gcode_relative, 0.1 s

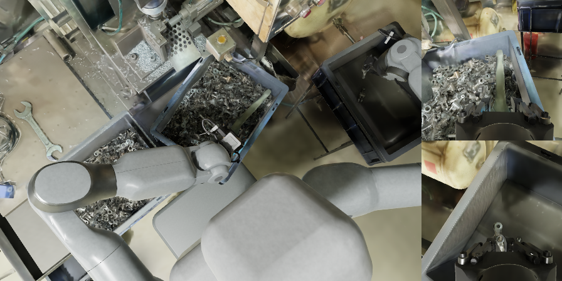R 158 -721 131, 18 -25 -95, -92 -39 -7, 18. L 275 -238 178, 23 -60 -77, -97 -13 -19, 38. Camera 127 -5 1252, 15 -12 -98, -63 -78 0

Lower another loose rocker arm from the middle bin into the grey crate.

T1 G91 G1 X-0.8 Y0.8 Z-15.5 A0.0 B0.0 C0.0 S0.0
T2 G91 G1 X3.0 Y-7.3 Z-11.0 A0.0 B0.0 C0.0 S38.0
